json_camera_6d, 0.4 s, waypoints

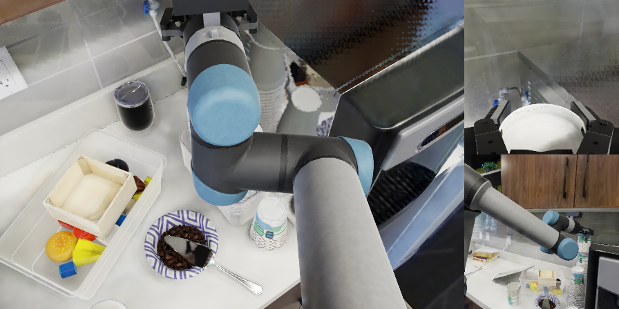R -42 -232 680, -12 -65 75, 99 -11 7, 52. Camera 895, 0 -56 -83
{"arm": {"position": [-0.042, -0.232, 0.680], "rotation": [-0.034, -0.753, -0.658, 0.992, -0.106, 0.069], "gripper": 0.052}}

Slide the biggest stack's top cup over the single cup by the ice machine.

{"arm": {"position": [0.054, -0.117, 0.628], "rotation": [-0.036, -0.752, -0.658, 0.991, -0.111, 0.072], "gripper": 0.052}}
